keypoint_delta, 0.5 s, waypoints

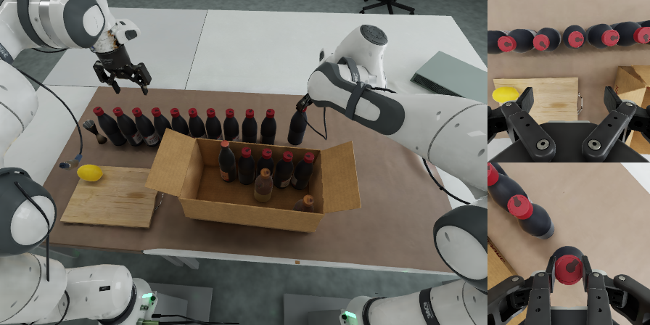R 201 633 621, -26 93 28, 72 -1 69, 32. L -360 538 591, -1 100 -1, 100 1 -9, 87. Camera 871, -1 85 52, 100 1 0

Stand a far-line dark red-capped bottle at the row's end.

R477528507513496528467496484 L499500499507500501498501501
